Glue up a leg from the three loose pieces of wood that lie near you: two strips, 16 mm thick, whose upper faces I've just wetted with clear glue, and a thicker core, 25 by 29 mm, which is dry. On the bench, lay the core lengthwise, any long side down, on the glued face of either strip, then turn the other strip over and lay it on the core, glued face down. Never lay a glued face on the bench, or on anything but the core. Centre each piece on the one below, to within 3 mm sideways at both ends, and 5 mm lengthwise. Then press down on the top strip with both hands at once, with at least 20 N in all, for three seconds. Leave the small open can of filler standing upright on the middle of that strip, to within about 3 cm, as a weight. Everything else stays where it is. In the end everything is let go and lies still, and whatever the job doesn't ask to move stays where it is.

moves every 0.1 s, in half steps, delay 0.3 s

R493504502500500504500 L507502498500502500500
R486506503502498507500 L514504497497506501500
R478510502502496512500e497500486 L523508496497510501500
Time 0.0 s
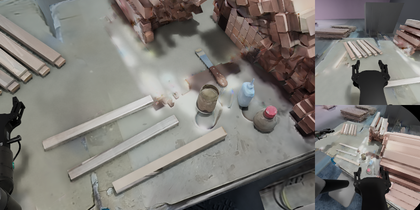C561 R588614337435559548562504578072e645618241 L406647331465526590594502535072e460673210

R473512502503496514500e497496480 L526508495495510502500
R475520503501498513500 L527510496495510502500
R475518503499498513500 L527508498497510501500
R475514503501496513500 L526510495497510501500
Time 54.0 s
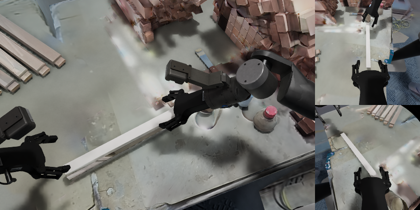C561 R502672338428569508512501599071e622633301 L445657304563569536549500413071e405616200

R525492514502510501500
R519492512500510500500
R521492513500510500500
R523492513502510501500
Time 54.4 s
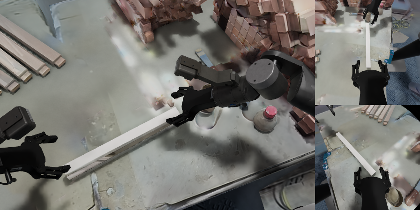C561 R507672341429569514519501598071e626630299 L445657304563569536549500413071e405616200

R526494517502510501500
R524494516500510500500
R524494516500510500500
R525492514502510501500
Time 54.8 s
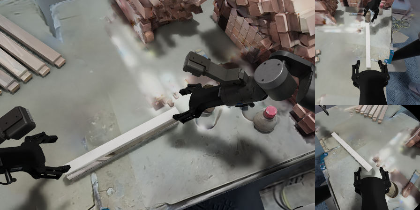C561 R512671344431570518526501596071e630628296 L445657304563569536549500413071e405616200

R521494513502508501500
R521494513502508501500
R520494514502510501500
R524496516500510500500e513486488
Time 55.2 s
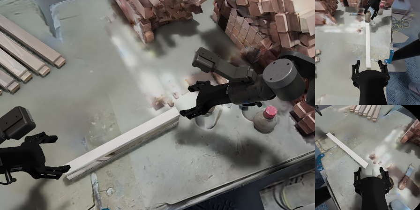C561 R517671346433570523533501594071e633624294 L445657304563569536549500413071e405616200

R525496514500510500500
R524496516502510501500
R522496515502510501500
R519496512500508500500
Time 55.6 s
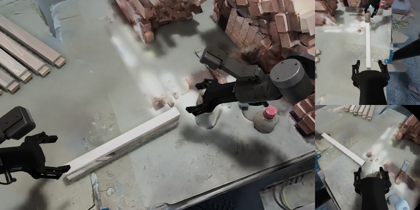C561 R522671349435571527539501592071e635620292 L445657304563569536549500413071e405616200

R512496507
R510496508502504501500
R512496509502506501500
R513496510500506500500
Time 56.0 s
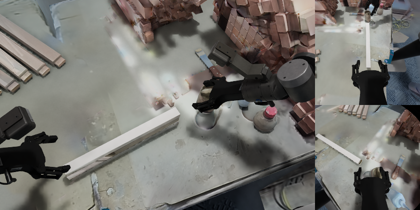C561 R527671351437571531545501589071e638615291 L445657304563569536549500413071e405616200

R512496509500506500500
R510496508
R510496508502504501500
R508496507
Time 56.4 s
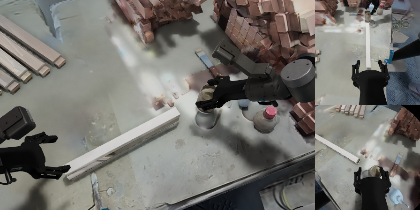C561 R529671353438571533548501588071e639611290 L445657304563569536549500413071e405616200

R508496507502504501500
R506496507
R507498505500504500500
R503496503
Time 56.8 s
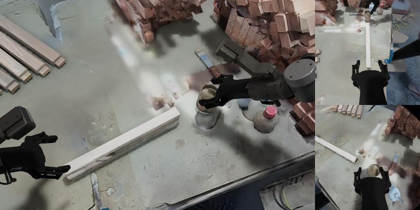C561 R531672354439571535551501586071e639607290 L445657304563569536549500413071e405616200

R502496505
R502496505502502501500
R505496504
R505498504502504501500
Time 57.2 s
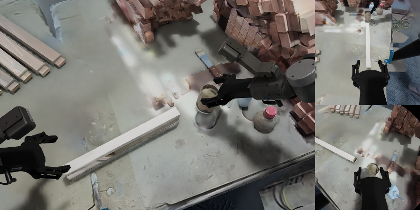C561 R533672355440571536552501585071e639604290 L445657304563569536549500413071e405616200

R504498501
R502500501
R503498503500502500500
R503498503
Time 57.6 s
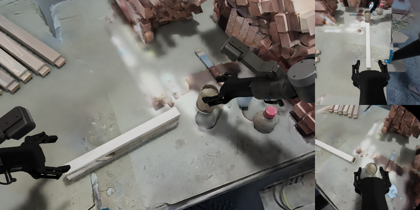C561 R534672356441571538554500584071e639601290 L445657304563569536549500413071e405616200

R504498506
R504498506499502502500
hold
hold
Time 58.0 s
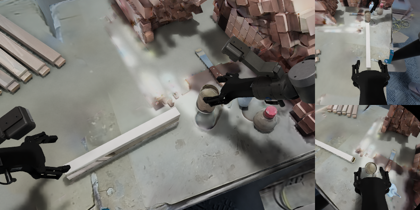C561 R535672356442571538555500584071e639599290 L445657304563569536549500413071e405616200

R497496501
R497496501
R498496499
hold
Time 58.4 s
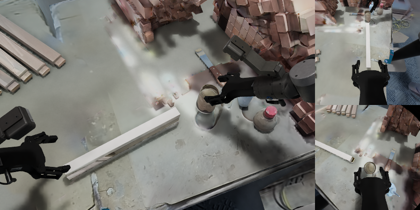C561 R536672356442571539556501583071e639598290 L445657304563569536549500413071e405616200

hold
hold
hold
R496508500
R495514502
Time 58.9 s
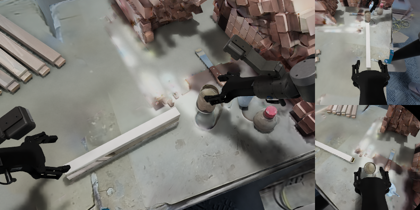C561 R536671356441571539556501583071e639598290 L445657304563569536549500413071e405616200

R494516504
R498514506
R496512505
R498512506
R498508506
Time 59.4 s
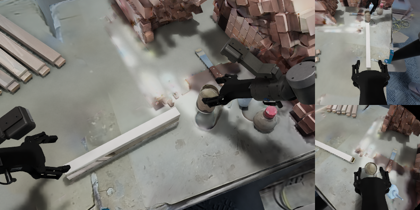C561 R534674356441571538555501583071e639604290 L445657304563569536549500413071e405616200

R500508504
R499508502
R499508502
R500508504
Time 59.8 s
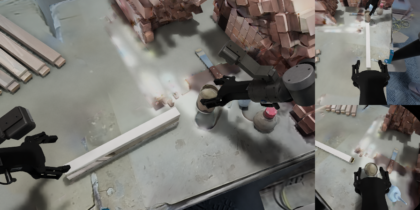C561 R534676357441571538555501583071e639609290 L445657304563569536549500413071e405616200

R500506504
R499506502
R499506502
R501506503
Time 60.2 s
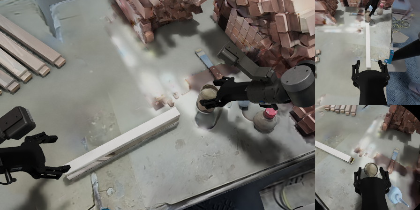C561 R533678357441571539556501583071e639611290 L445657304563569536549500413071e405616200

R501506503
R501506503
R499506502
R499506502
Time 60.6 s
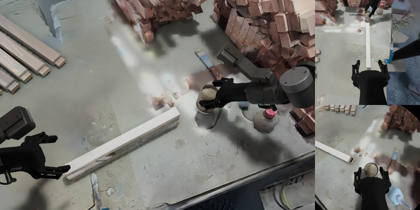C561 R533679357441571539556501583071e639613290 L445657304563569536549500413071e405616200

R499506502
R501508503
R501506503
R501502503501500498460
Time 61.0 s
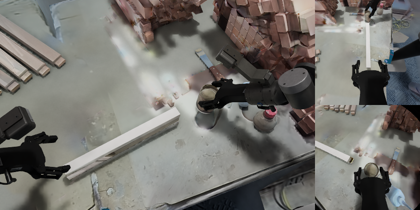C561 R533680357441571539556501583071e638615290 L445657304563569536549500413071e405616200

R501500503501500498460
R499500502502502501460
R499500502502502501460
R500500500500500500460
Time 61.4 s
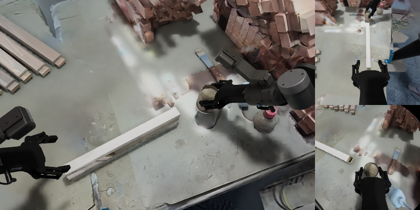C561 R533681357442571539555501583058e638616290 L445657304563569536549500413071e405616200

R500500500500500500460
hold
hold
hold
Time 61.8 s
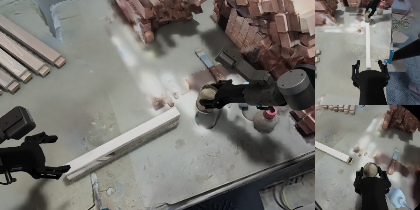C561 R533681357442571539556500583055e638616290 L445657304563569536549500413071e405616200

hold
R496488499
R491478494
R487468495
R488468497
R486470497
R483470493
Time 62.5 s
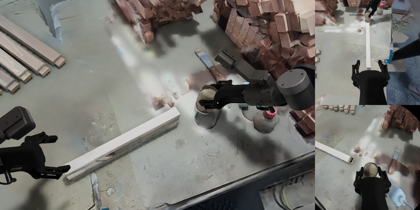C561 R532679356442572539556501583055e638615290 L445657304563569536549500413071e405616200

R480468492
R481468493
R481468495502498501490
R481468495
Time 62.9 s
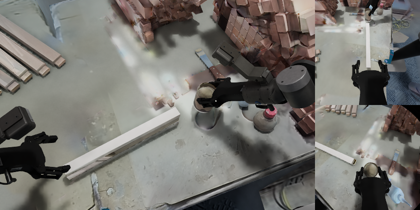C561 R530675355442572539556500583055e638616290 L445657304563569536549500413071e405616200

R479466494
R483474493
R481478493501496503490
R478480489
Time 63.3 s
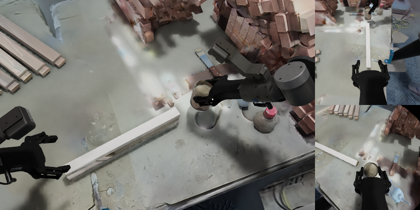C561 R527670353442572539556500583055e637619291 L445657304563569536549500413071e405616200

R473480487499494502490
R471480486
R473480487502496501490
R474480485502496501490
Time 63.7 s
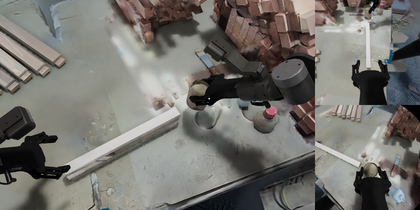C561 R524667351441572538554500584055e635622292 L445657304563569536549500413071e405616200

R475480486501494503490e490500515
R475486488501494503490e492494516
R475492488502494501490
R470494484500492500490
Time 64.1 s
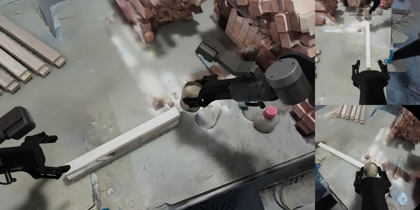C561 R519664349440572536552501585055e631627294 L445657304563569536549500413071e405616200

R471494482500492500490
R471494486502494501490e487498516
R473496487502494501490e489492517
R474494485502492501490
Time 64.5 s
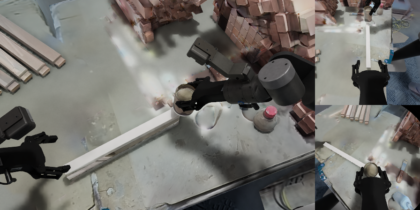C561 R514663346439572533548501588055e629628297 L445657304563569536549500413071e405616200

R479494487500494500490
R477496487499494502490
R475496488501492503490e487494516
R472496485500492500490e486490518
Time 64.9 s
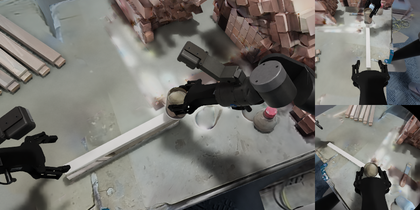C561 R509662343437572531544500590055e626628300 L445657304563569536549500413071e405616200

R475496488501492498490
R473496487502492501490
R473496487501492503490
R472496485499492502490
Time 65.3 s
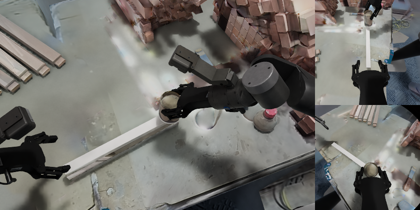C561 R504662340436572527540500592055e623629303 L445657304563569536549500413071e405616200

R478496489e488486519
R477496489500494500490e488482519
R478498489503492499490
R474498485502492501490
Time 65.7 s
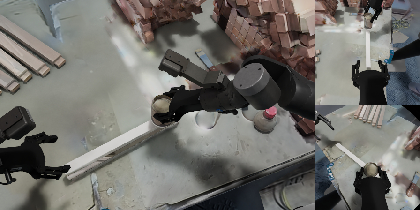C561 R499662337434571524535501594055e619631306 L445657304563569536549500413071e405616200

R474498485500492500490
R474496485500492500490e481490521
R472496485500492500490e483484521
R473496487500492500490
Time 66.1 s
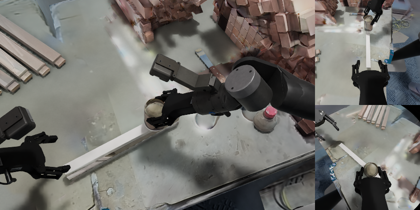C561 R494662334433571521530500595055e616629309 L445657304563569536549500413071e405616200

R478498491502492501490
R478498489502492501490
R475498486500494500490
R472498485499492502490e482484519
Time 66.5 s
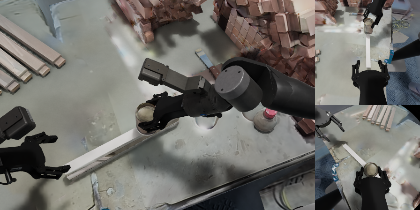C561 R489662331432571517525500597055e612628312 L445657304563569536549500413071e405616200

R474498485500492500490e484478519
R478500489501494498490
R478498489500494500490
R480498490500494500490
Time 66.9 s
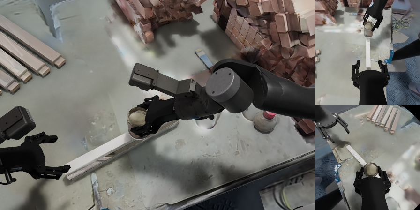C561 R484662328431571514520501598055e609628314 L445657304563569536549500413071e405616200

R482498491502494501490
R484498492e491480512
R489498496e497474512
R492498499500498500490
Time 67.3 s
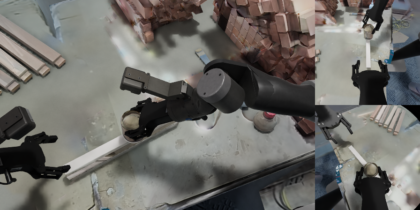C561 R480663326431572511516500599055e605627317 L445657304563569536549500413071e405616200

R492500499
R489500496
R489500496
R489500496502498501490e493486508
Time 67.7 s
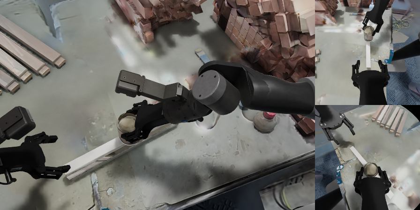C561 R478663324431571510514501599055e604624318 L445657304563569536549500413071e405616200

R489500496e494482509
R492500499
R494500500
R493498497
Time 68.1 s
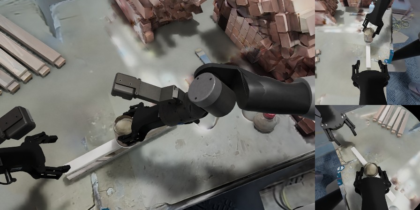C561 R476664323430571509513500599055e602624319 L445657304563569536549500413071e405616200

R493498497
R493500497
R494500498500498500490e498484506
R494500498e498482506
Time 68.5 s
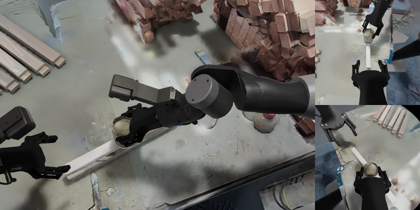C561 R475664322431571509513500599055e601623320 L445657304563569536549500413071e405616200

R497500501
R499502502
R499502502
R499504502
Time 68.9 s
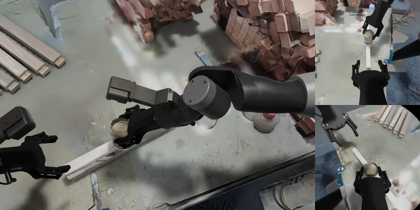C561 R474665322431571508512500599055e600621321 L445657304563569536549500413071e405616200

R499504502
R500504500
hold
hold
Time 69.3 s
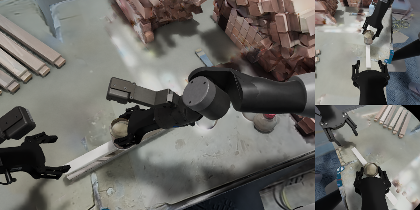C561 R474665322431571509512500599055e600621321 L445657304563569536549500413071e405616200

hold
hold
R500502500500500500518
R500502500500500500518
R500502500498500499516
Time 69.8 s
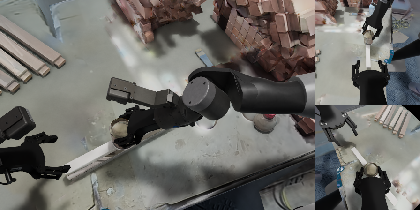C561 R474665322430571509512500599055e600622321 L445657304563569536549500413071e405616200

R500500500498500499505
hold
hold
hold
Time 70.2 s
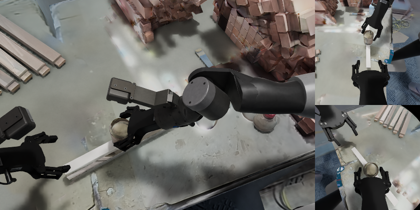C561 R474666322430571508512500599071e600622321 L445657304563569536549500413071e405616200

R509490499
R517482500
R522476500
R514482497
R514482497
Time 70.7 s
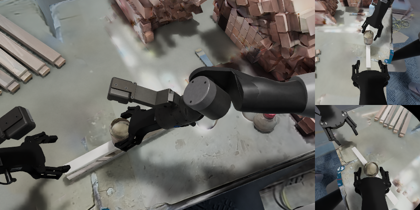C561 R475665322431572508512501599071e601621321 L445657304563569536549500413071e405616200

R520480499
R522476500
R520476497
R520476497
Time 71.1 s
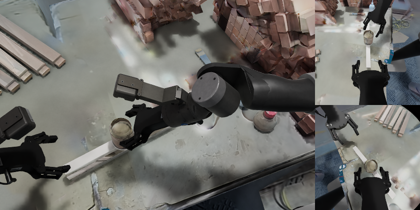C561 R479662321431572508512501599071e604619320 L445657304563569536549500413071e405616200

R522476498e524474492
R518480498e522474494
R518480498
R520480497
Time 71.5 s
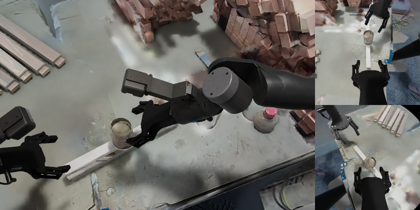C561 R483657321431572508512501599071e609617318 L445657304563569536549500413071e405616200

R522478498
R516482498
R507490498
hold
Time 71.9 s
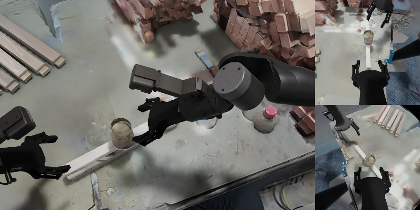C561 R487653321431572508512501599071e612613317 L445657304563569536549500413071e405616200

hold
hold
hold
hold
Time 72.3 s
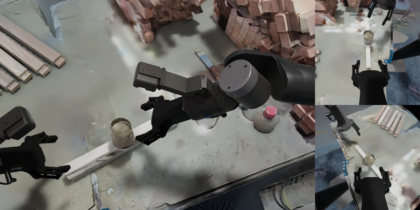C561 R488652320431572508512501599071e614612316 L445657304563569536549500413071e405616200

hold
hold
hold
hold
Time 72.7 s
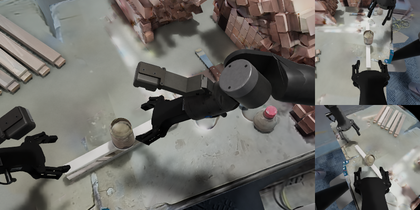C561 R488652320431572508512501599071e614612316 L445657304563569536549500413071e405616200

hold
hold
hold
hold
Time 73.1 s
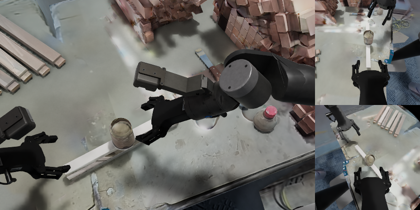C561 R488652320431571508512500599071e614612316 L445657304563569536549500413071e405616200

done
